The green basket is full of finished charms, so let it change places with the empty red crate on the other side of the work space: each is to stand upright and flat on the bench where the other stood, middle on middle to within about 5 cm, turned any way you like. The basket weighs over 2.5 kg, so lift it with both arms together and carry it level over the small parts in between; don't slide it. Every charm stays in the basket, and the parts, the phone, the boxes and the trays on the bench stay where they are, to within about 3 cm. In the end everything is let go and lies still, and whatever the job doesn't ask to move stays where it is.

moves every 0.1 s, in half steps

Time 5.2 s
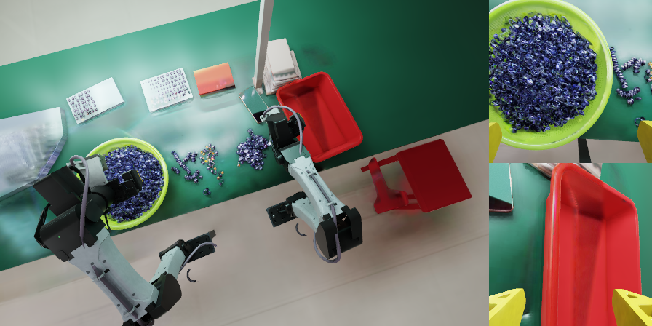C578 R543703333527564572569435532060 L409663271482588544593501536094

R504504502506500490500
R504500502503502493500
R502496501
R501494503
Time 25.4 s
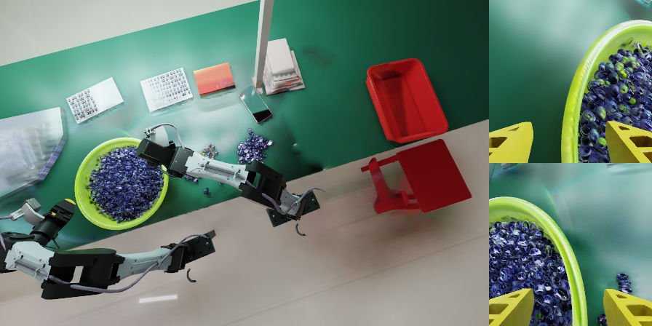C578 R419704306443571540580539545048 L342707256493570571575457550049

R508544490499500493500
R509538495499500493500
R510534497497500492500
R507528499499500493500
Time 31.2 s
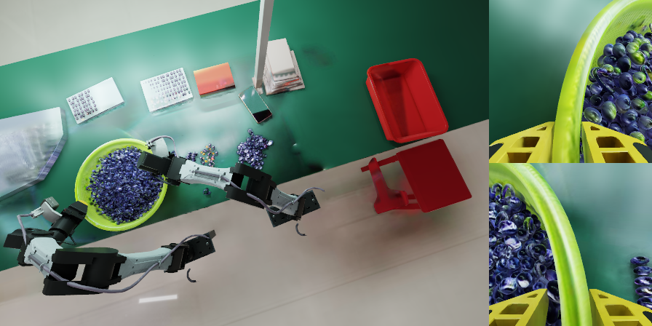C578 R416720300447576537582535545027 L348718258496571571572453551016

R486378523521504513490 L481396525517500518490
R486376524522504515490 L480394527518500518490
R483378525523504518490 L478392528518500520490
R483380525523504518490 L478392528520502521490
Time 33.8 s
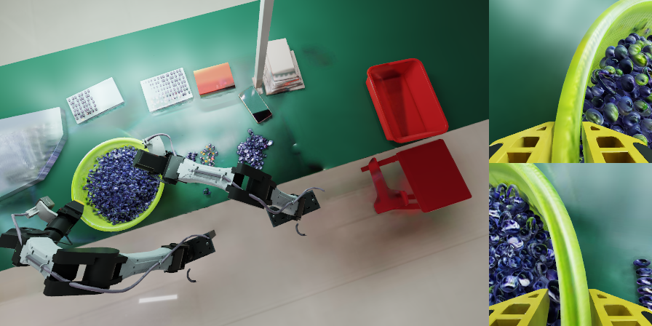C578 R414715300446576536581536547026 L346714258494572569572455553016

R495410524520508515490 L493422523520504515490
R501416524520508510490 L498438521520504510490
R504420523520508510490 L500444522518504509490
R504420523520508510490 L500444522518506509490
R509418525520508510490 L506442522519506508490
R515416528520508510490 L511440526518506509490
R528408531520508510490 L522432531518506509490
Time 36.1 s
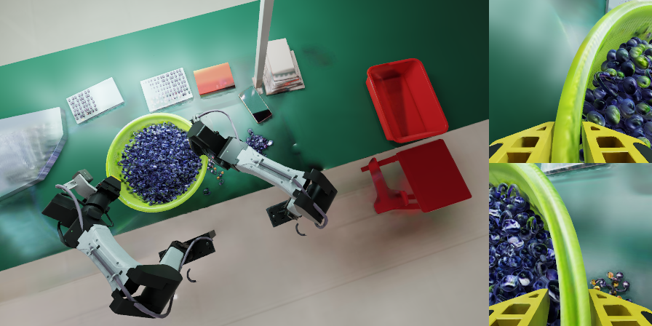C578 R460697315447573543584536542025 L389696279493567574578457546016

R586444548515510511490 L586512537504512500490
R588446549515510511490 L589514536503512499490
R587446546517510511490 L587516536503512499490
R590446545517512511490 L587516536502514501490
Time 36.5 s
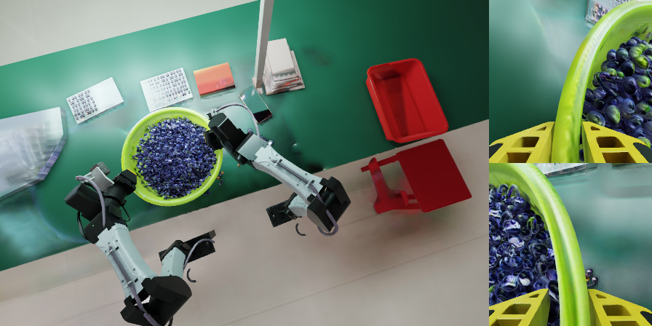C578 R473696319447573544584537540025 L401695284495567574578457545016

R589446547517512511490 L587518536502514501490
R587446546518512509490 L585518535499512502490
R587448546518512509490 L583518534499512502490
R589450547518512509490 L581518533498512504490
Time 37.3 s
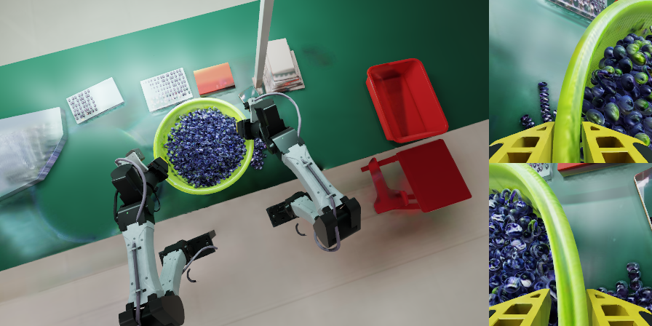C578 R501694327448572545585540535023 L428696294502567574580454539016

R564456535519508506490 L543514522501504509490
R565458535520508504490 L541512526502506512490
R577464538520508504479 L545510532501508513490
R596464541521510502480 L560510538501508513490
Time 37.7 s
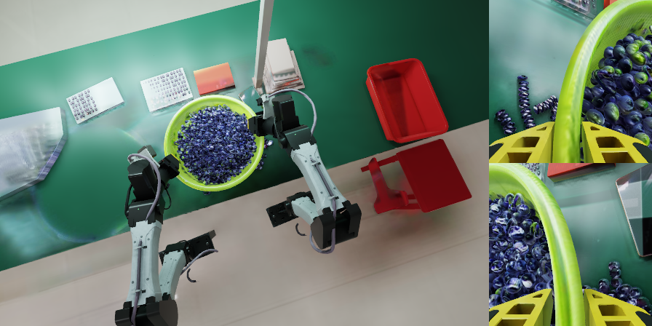C578 R510694330445570545584544533020 L437696297503567574580454539016

R575466537522510500480 L540512534501508513490
R578464541523510496490 L541508538503508514490
R587464546523510496490 L545504542505508515490
R606462552524512495490 L560502548504508517490
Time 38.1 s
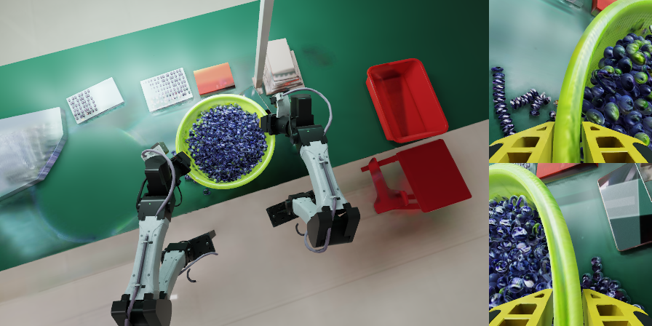C578 R520695331445570545583546530018 L446698300506568573580453537016

R581462550525510493490 L539498542504506517490
R581458557526508494490 L538490546507506520490
R589452562528508494490 L547482554509506521490
R603448566529508492490 L559478561511506522490
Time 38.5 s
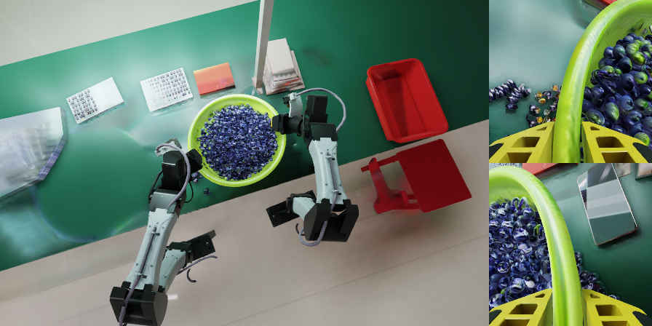C578 R531697332445570545584548527018 L456700303508570571581454537016

R608442570530508491490 L567478564511506520490
R609438573532508491490 L567474564513506521490
R607436572533508492490 L565472563515506521490
R609436571534506490490 L567474562516506519490
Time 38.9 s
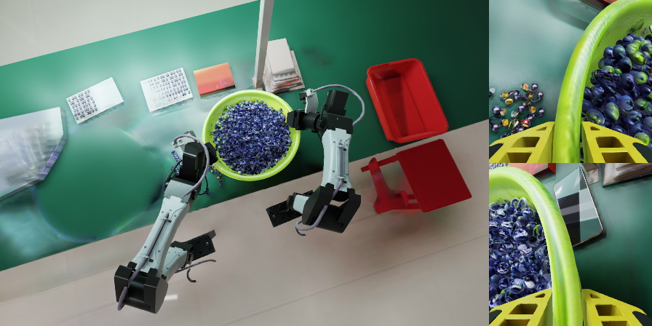C578 R544698336446570546584549524018 L468700309510571570582454535016

R612436570532506489490 L570476561514506519490
R611438567532506489490 L571476559514506519490
R614438566532506489490 L573478560514506519490
R614438566532506489490 L573478558516506519490
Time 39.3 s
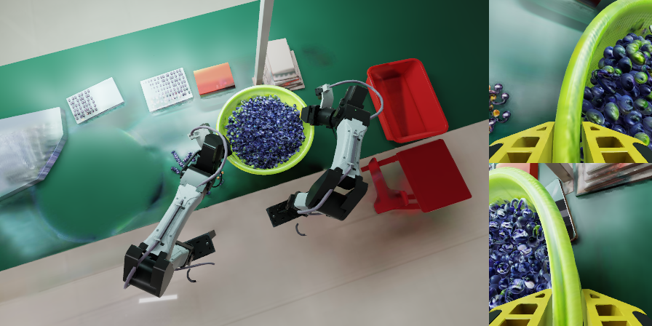C578 R557698340448570548585549521018 L481700315512571570582454533016

R612438565532506489490 L572476556516506519490
R613440561532506491490 L572480556515506521490
R616442560532506491490 L575480554515506521490
R614442560532506491490 L573484554518508520490
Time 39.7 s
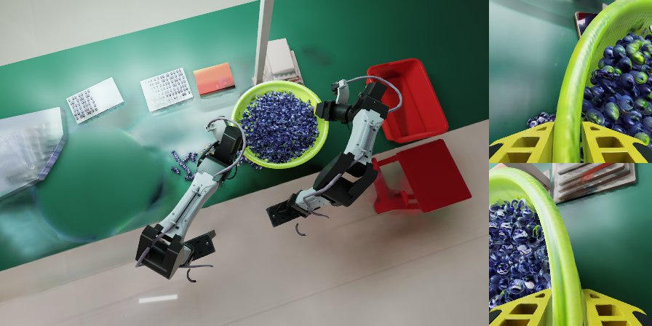C578 R571698345449571549586548519018 L494701321514571569583454531016

R614444560532506491490 L572488551518506520490
R614446560532504491490 L573490549517506522490
R612446559533504492490 L573488549519506523490
R609448555533504492490 L571490548518506525490
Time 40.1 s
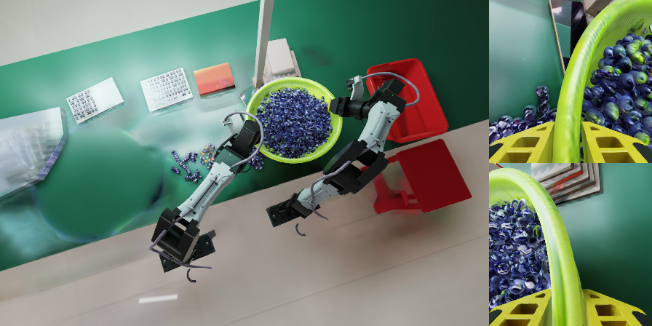C578 R584700349451572549586548517017 L507704327516571568583453530016

R605450554533504492490 L571492548518506525490
R603450555535504493490 L571494548520506525490
R597452553535504493490 L574498547521506524490
R589454547535502493490 L574502546521506524490
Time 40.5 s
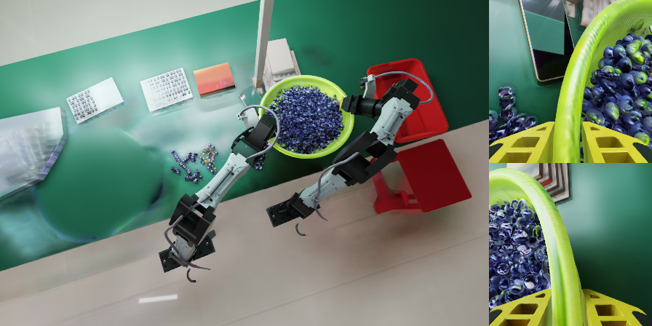C578 R598704352453572551587548514017 L519707333518572567584453528016

R582454547535502493490 L577502544521504524490
R562444543535500493490 L557494536521502524490
R551454540535498495490 L548504530523502522490
R542464541535498495490 L542516528523500522490
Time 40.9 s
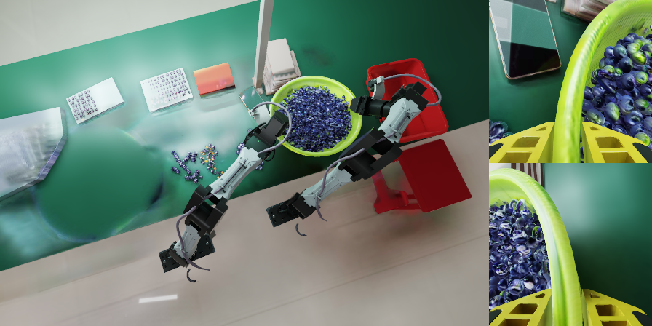C578 R607709354455573552588546511018 L529713336520573566585454526016

R533478540534496497490 L531528525523500522490
R524488536534496497490 L523538522523498522490
R517494522528494496490 L513536510521498524490
R509500510523494496490 L506540500517498522490
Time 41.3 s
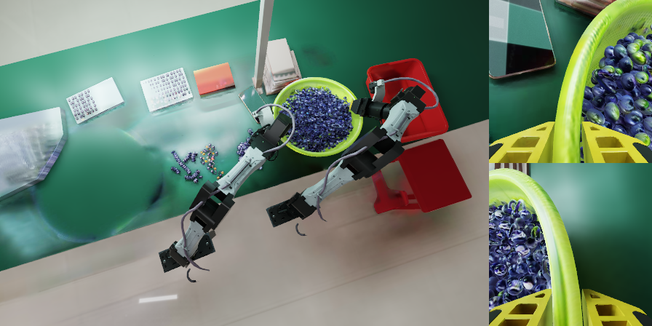C578 R611715355456572554589545512018 L532718338520571567585454525016

R504514500518494494490 L499552491513498521490
R500522494513494495490 L495564487510498519490
R495522491507494492490 L487572484504498517490
R492514493505494489490 L486570486500498515490
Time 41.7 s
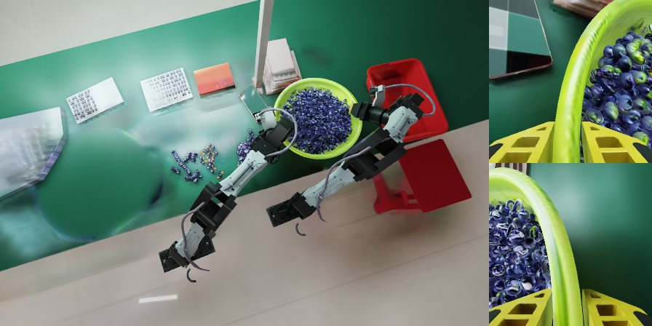C578 R612718354455567559587547514019 L533718337519568570586454522016

R489516491499494487490 L482576486498496514490
R487518490497494486490 L480580485498496514490
R486522488495494487490 L479584483496496516490
R486528486492494488490 L477588482496496516490
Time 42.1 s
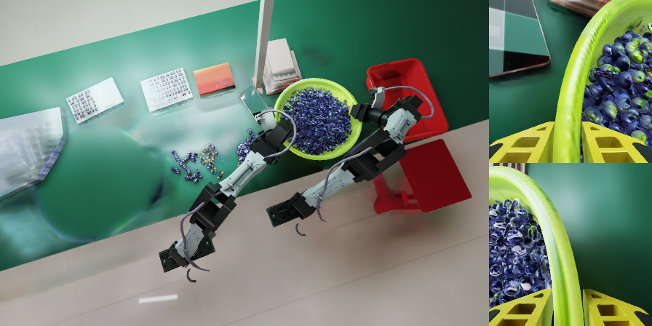C578 R613719353456567560588545514019 L534719336520567571586453520016

R485530485492494488490 L475592481493494517490
R483534482489494489490 L473596480492494519490
R482538482487492488490 L472600478492494519490
R480536481487492488490 L472600478492494519490
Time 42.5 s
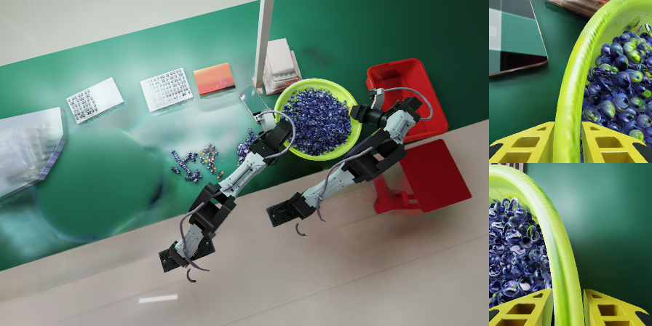C578 R613720353457566561589544514020 L534719336522566572585451519016

R480534481487492488490 L470600479490492520490
R479532483487492490490 L470600479490492520490
R479532483487492490490 L470600479490492520490
R481532484487492490490 L470600479489492521490
R481532484487492490490 L470600479489492521490
R479532483487492490490 L472600480490492520490
R479532483487492490490 L472600480490492520490
R479532483487492490490 L470600479489492521490
R503520486488494493514 L466588482490492520514
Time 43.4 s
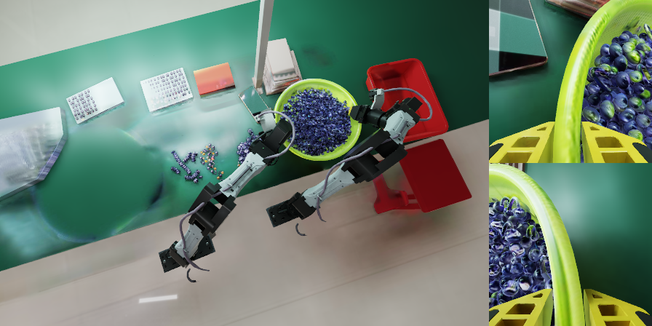C578 R613720353458567561589543515021 L534719336523566572585450519016

R525508491492496494512 L462576482491494518512
R526506495493496495540 L462576482492494520540
R513514501500500504536 L454586481491492527540
R493534495498500516520 L449598483492490531525
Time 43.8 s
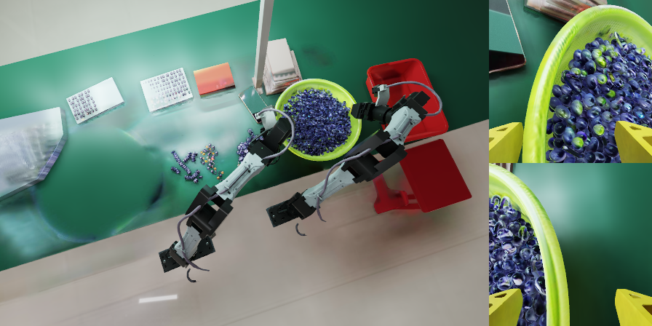C578 R617717353464573558593532517066 L537711336530562573580442515065

R486538492495502522500 L442628483487488538506
R485536494497502523500 L442640483486488540500
R486534497498502521500 L442640483486488540500
R486532497497502523500 L440640482485488541500
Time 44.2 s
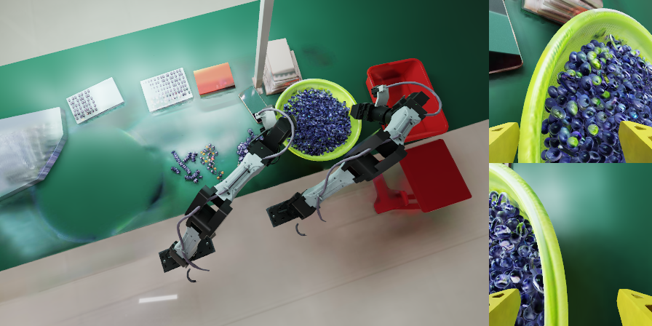C578 R617717353464574557593532517067 L537710336531561573580442515068

R484532496497502523500 L440640482485488541500
R486532497498504521500 L440640482486488540500
R486530498500504522500 L442640483486488540500
R484530496499504523500 L440640482485488541500
R484530496499504523500 L440640482485488541500
R484530496499504523500 L442640483485488541500
R484530496499504523500 L442640483486488540500
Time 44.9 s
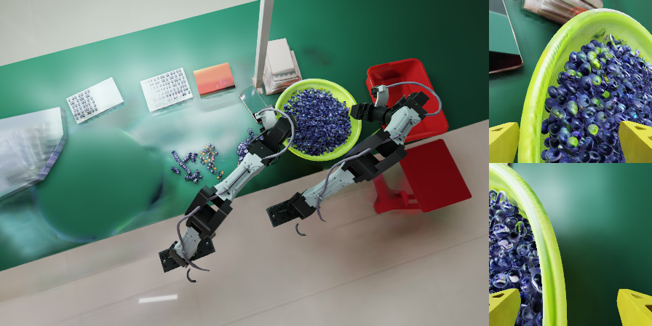C578 R617718353464574557593532517067 L537710336531561573580442515068

R484530496499504523500 L440640482486488540500
R484526496500502522500 L440640482485488541500
R487520495499504517500 L440640482485488541500
R492510494499504513500 L440640482486488540500
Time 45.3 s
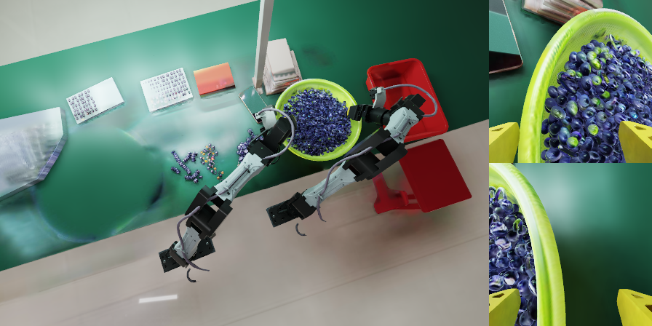C578 R616721353460572557591537517067 L537710336531561573580442515068

R493504495500504511500 L440640482485488541500
R497502497501502509500 L440640482485488541500
R500500500500500500500 L500500500500500500500
hold
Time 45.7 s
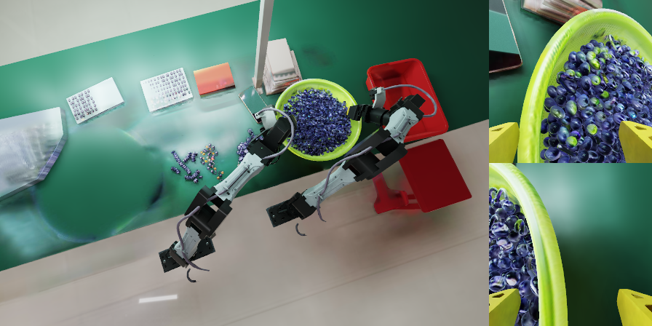C578 R616721353459571557591538517067 L537709336533561572578440515068

L497506501
L492528499500496511500
L473592498492490525500
L466644499486488535500
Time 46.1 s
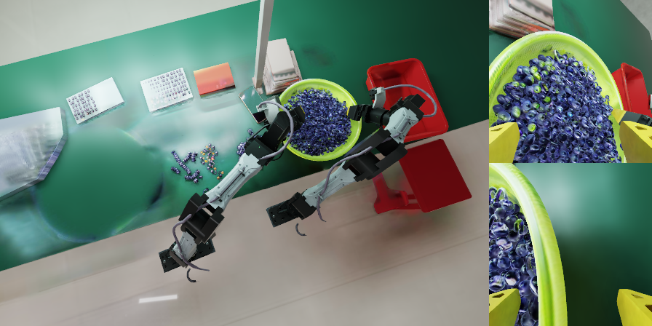C578 R616721353460572557591538517067 L542691336544550575570428507069

L463656500484488539500
L462656502484486539500
R498500499500500500508 L462656502484486539508
R498500499500500500508 L462656502484486539508
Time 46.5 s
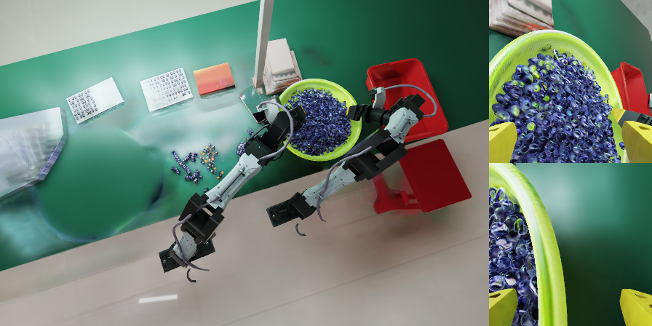C578 R616721353460572557591538517073 L542691336544550575569428507074

L462656502484486539500
L462656502484486539500
L462656504484486539500
L462654502485486537500
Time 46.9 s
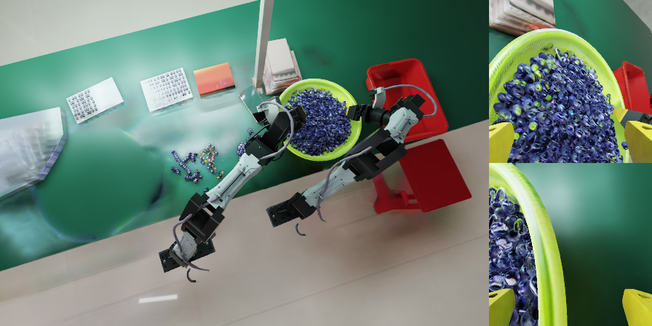C578 R616721353460572557591538517075 L542692336544551574570429507076

L462646502486486535500
L461636501486488533500
R501500498 L460628503489488532500
L460628503489488532500
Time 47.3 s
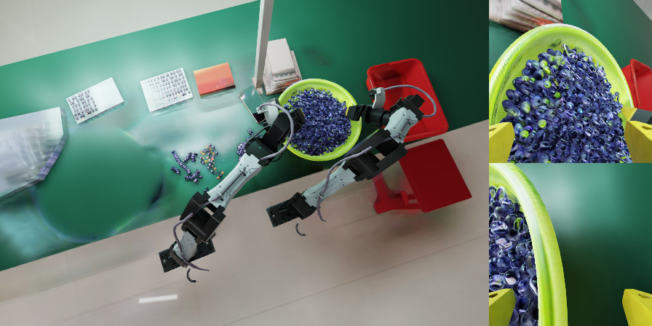C578 R615721353459572557591538517075 L541695336542553573572431509076

L462620504490488530500
R508470490 L458606496490488529500
R514444482 L453596487490488529500
R520428482 L451584482491488527500
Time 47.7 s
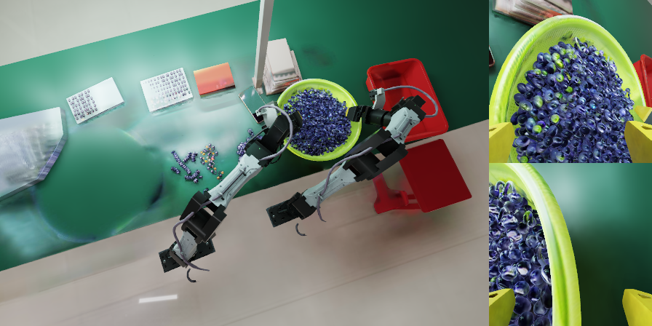C578 R615719350457572554589542515075 L540700334541557572574433511076

R532420489510500491500 L452556480495488524500
R527424492510500491500 L454540481497488523500
R522428494510498491500 L456540482497488523500
R519434497510498491500 L455554484496488524500
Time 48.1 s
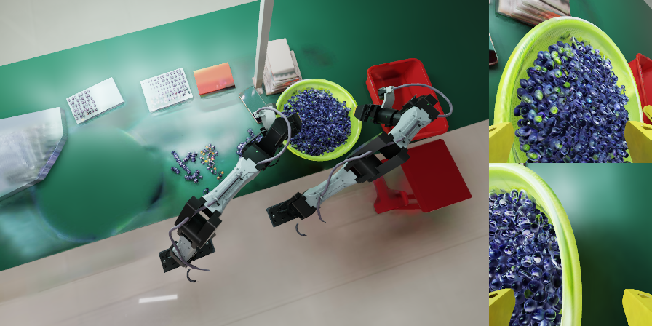C578 R618711348458572555590542514075 L538695331542555572573433509076

R516442498510498491500 L456566486494486526500
R514450497507498492500 L457572489494486526500
R512452496507498494500 L458570492495486524500
R513454499507498492500 L458566492495486524500
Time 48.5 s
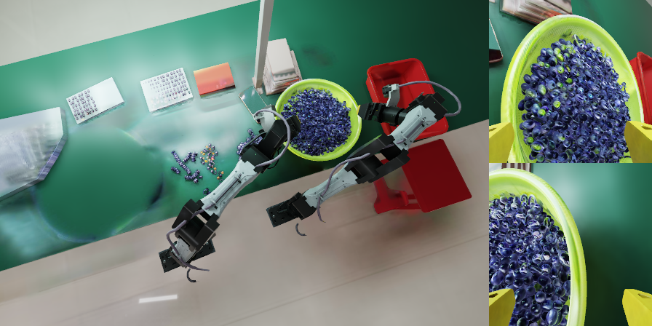C578 R619706347458572555590541515075 L537695329541556572574433510076

R515460500507500494500 L457564493495486524500
R514466497506500496500 L459562494495486524500
R513472499506500496500 L461566495495486524500
R511480500506500496500 L462570497495486524500
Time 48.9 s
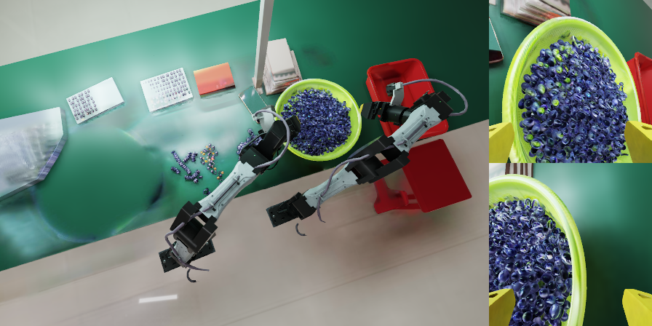C578 R620703346459572556591539516075 L537693328541556572574433509076

R508484501 L461574499495486524500
R506486502 L461574499495486524500
R506486502 L463574500495486524500
R506486500 L462572502495486522500
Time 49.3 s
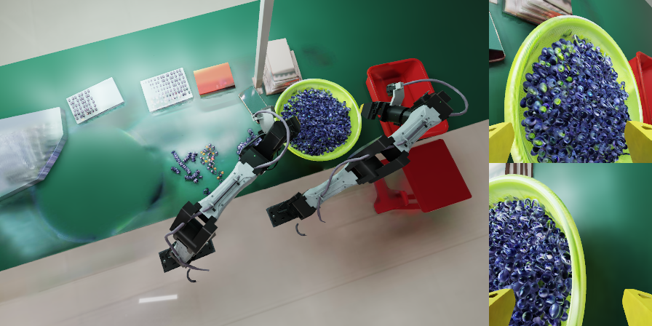C578 R620703346459572556591539516075 L536694328541556572574434510076

R504486500 L462570502495488522500
R506486500 L464570503495488522500
R504486500 L464568503495488522500
R504486500 L464568503495488522500
R504486500 L466566503495488522500
R504486500 L466568503495488522500
R504486500 L466566503495488522500
R504486500 L466566503495488522500
R504486500 L466566503495488522500
R504486500 L466566503495488522500
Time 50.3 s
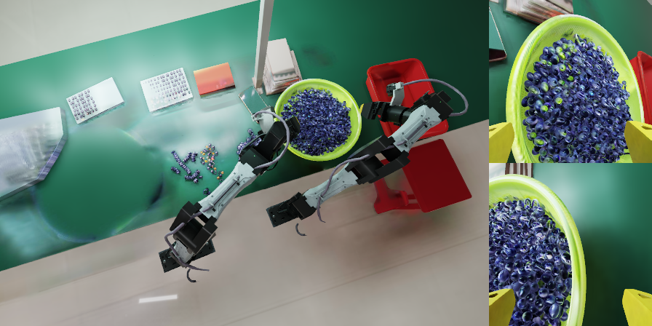C578 R620703346459572556591539516075 L536694328540556572574434510076

R504486500 L466566503495488522500
R506486502 L468562504496488520500
R505486504 L474550505498490516500
R503486503 L482538506499492513500
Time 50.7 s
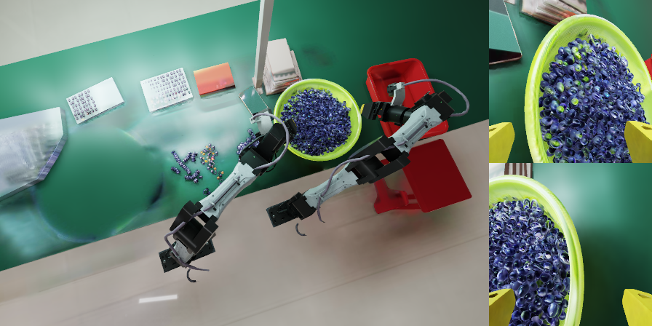C578 R620703346460572556591539516075 L533698327535559573577438513076

R501488503 L487534505498494510500
R501488503 L490532504498496510500
R501488503 L490532504498496510500
R501488503 L490532504498496510500
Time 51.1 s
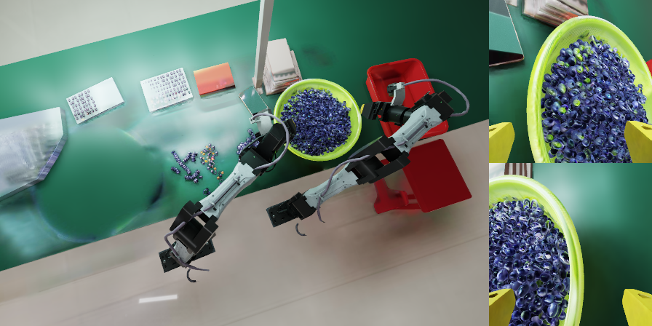C578 R620703346460572556591539516075 L533698327535559573577438513076

R501488503 L490532504499496508500
R501488503 L490532504497496507500
R501490503 L492532503497496507500
R501492503 L491528505497496507500
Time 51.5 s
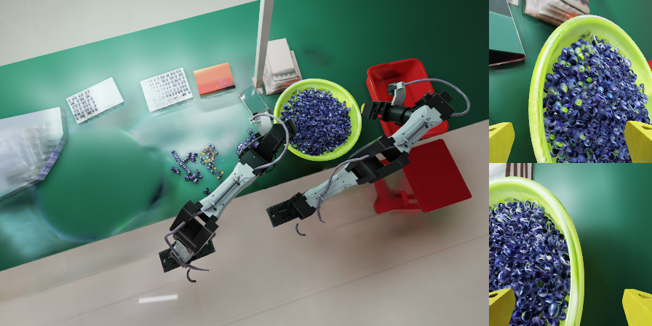C578 R620702346460572557591538516075 L533699327534559573578439513076

R501494503 L491528505497496507500
R511494509503498486485 L474526500497496512492
R524494516504498474485 L457522495497496514492
R533496524503498460492 L429516488494498519500
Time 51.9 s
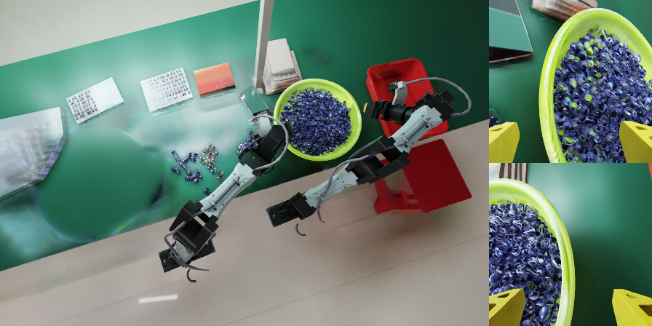C578 R624702348465573559593532517061 L531702325532563571580442515069

R533496524500498452500 L412498483494498519500
R532492522500498448500 L401480488497498518500
R523490522498498447500 L401478488499500519500
R518490520498498447500 L405488485496502520500
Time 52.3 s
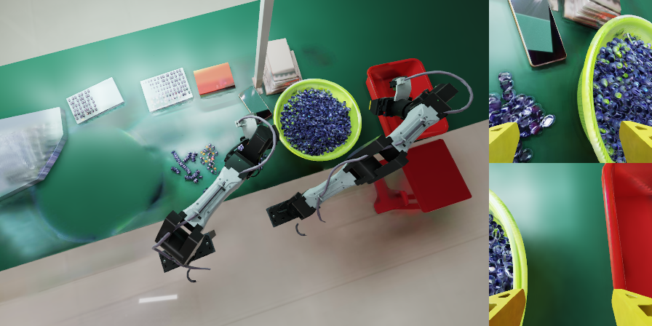C578 R632702353485577562598505518060 L516699321526568569585450517069

R517496516496498446500 L406496481494504521500
R513500510494498450500 L412500483494502521500
R508500506495500455500 L424498486495504517500
R504500502494500461500 L437498489496504516500
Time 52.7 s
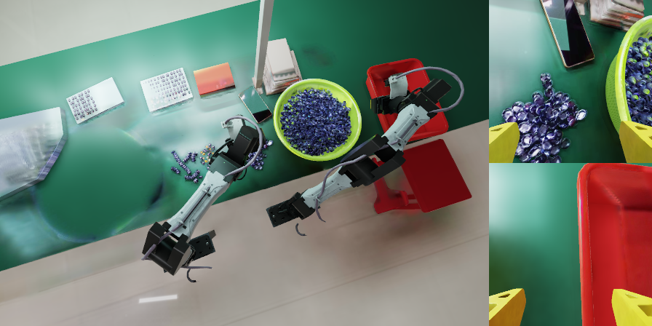C578 R636703356504578562596480519060 L504697318521572566590459517069

R498496499494500474500 L457504495497502512500
R498500499495500481500 L463506496498502510500
R500504504498500484500 L463510496496500509500
R500508506497500486500 L459508494496500509500
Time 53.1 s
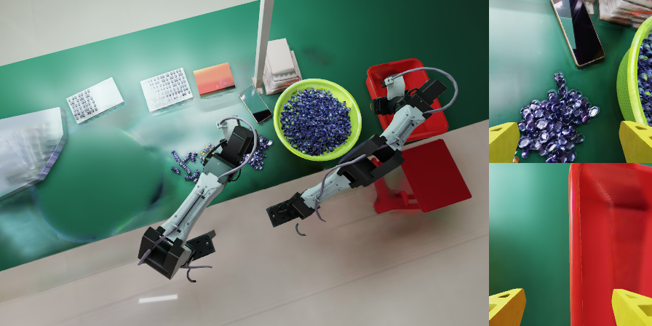C578 R638705356510578561594472520060 L499697317519574565591463516069

R497506507498500488500 L462504497497498507500
R495506507498500488500 L467504497497498507500
R493510506497500490500 L470506499497498507500
R493512506497500490500 L470508499497498507500
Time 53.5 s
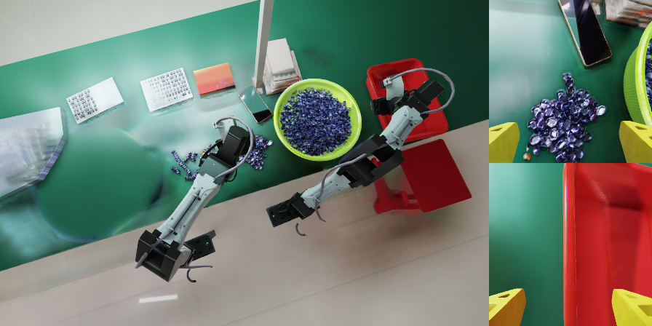C578 R639706357514577562593468519060 L496696316517575564592465516069

R494510508497500490500 L468508498497498507500
R491508505497500492500 L472508499498498506500
R490506504 L478508500
R488506502 L482510501
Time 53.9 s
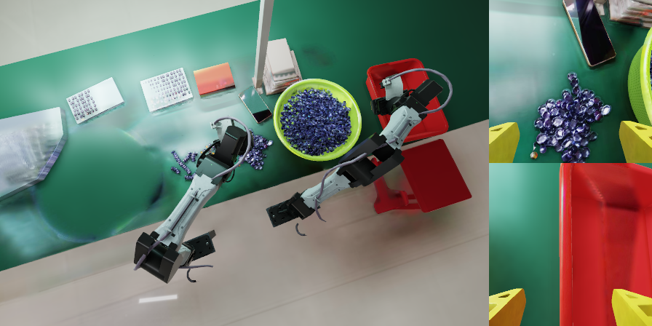C578 R640707357516577562592466519060 L494696315516575564593467516069

R488504504 L485510500
R488504504 L484510502
R488502504 L484508502
R488502504 L484508502
R488502504 L484508502
R488502504 L484508502
R488504504 L484508502
R488500502 L488508502
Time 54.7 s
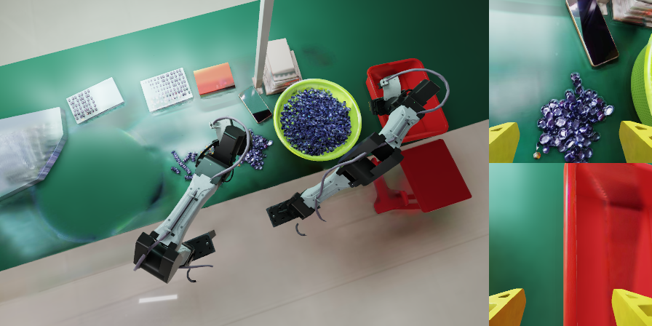C578 R638709358516578561592466520060 L493697316515576564593467517069

R494494500 L493506501
R498490499 L496504500
R498488499 L497504501
R498488499
R497488501
R497488501
R497488501
R497486501
R497486501
R498488499
R498488499
R498488499
R498488499
R498488499
